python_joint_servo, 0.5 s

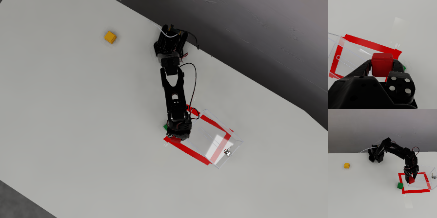R joints -31 21 -34 80 -109, 251 139 117, 35 21 -91, 18 -97 -16, 31. Camera 233 91 1007, -6 -3 -100, -39 92 0
arm.servo_j([-0.533, 0.359, -0.601, 1.389, -1.905])
arm.gripper.move(0.031)

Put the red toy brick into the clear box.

arm.servo_j([-0.849, 0.559, -0.797, 1.144, -2.464])
arm.gripper.move(0.000)
